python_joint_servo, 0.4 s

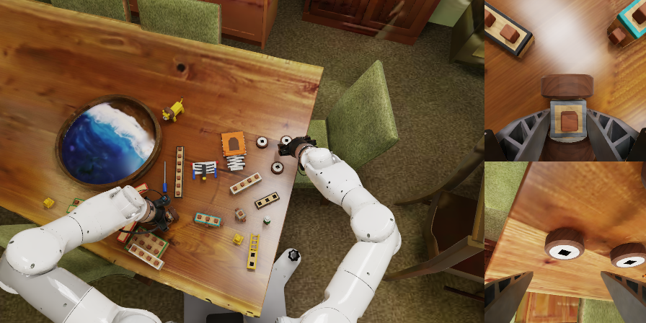R joints -3 -50 -35 -63 -73 -12 2, 685 -244 58, 68 20 -71, -29 96 0, 70. L joints -30 -40 69 -102 -82 25 -18, 397 241 32, 13 -24 -96, -82 -57 3, 32. Camera 55 -39 1285, 41 -1 -91, -4 -100 -1
right.servo_j([-0.045, -0.874, -0.606, -1.100, -1.272, -0.201, 0.033])
right.gripper.move(0.070)
left.servo_j([-0.531, -0.704, 1.206, -1.785, -1.433, 0.437, -0.314])
left.gripper.move(0.032)

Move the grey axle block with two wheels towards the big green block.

right.servo_j([-0.042, -0.870, -0.606, -1.109, -1.273, -0.202, 0.037])
right.gripper.move(0.069)
left.servo_j([-0.530, -0.708, 1.206, -1.784, -1.433, 0.435, -0.316])
left.gripper.move(0.045)
